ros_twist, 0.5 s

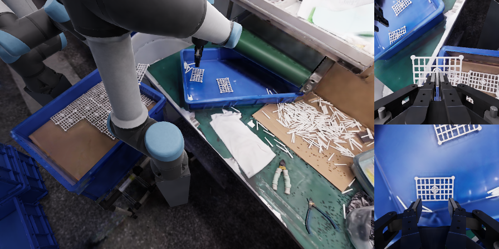R 470 -247 109, 0 0 -100, -92 -39 0, 43. L 190 -97 204, 34 -33 -88, -94 -17 -30, 4. Camera -168 -582 729, 43 26 -87, 54 -84 1

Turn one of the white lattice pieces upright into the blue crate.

right_twist: {linear: {x: 0.000, y: 0.000, z: 0.000}, angular: {x: 0.00, y: 0.00, z: 0.00}}
right_gripper: {position: 0.042}
left_twist: {linear: {x: -0.485, y: 0.188, z: -0.173}, angular: {x: 0.62, y: 0.02, z: -1.93}}
left_gripper: {position: 0.000}
